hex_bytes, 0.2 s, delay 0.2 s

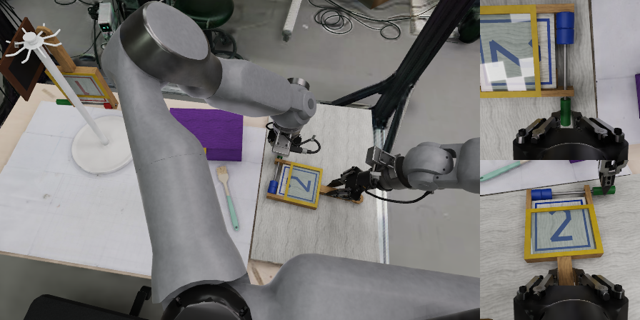R 256 855 350, -50 85 15, 31 1 95, 23. L 128 846 478, 4 98 17, -97 0 26, 15. Camera 872, 0 88 47, 100 0 0

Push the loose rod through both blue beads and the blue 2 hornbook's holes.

7FE7FC7FF800800800FFF7CF7FC8098007FE809FFF
